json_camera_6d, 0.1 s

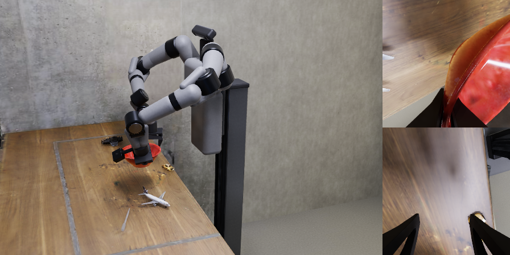R -178 98 1971, 2 93 38, 100 -4 4, 56. L -182 135 1692, 4 57 82, -23 -80 56, 6. Base. Camera 836, 0 -94 -34
{"right": {"position": [-0.178, 0.098, 1.971], "rotation": [-0.055, -0.377, 0.925, 0.998, -0.037, 0.044], "gripper": 0.056}, "left": {"position": [-0.182, 0.135, 1.692], "rotation": [-0.971, 0.217, -0.098, -0.234, -0.795, 0.559], "gripper": 0.006}, "base": [0.000, 0.000, 0.000]}

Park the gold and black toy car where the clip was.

{"right": {"position": [-0.162, 0.103, 1.953], "rotation": [-0.154, -0.359, 0.920, 0.988, -0.063, 0.141], "gripper": 0.055}, "left": {"position": [-0.182, 0.135, 1.692], "rotation": [-0.971, 0.218, -0.097, -0.234, -0.795, 0.560], "gripper": 0.001}, "base": [0.000, 0.000, 0.000]}
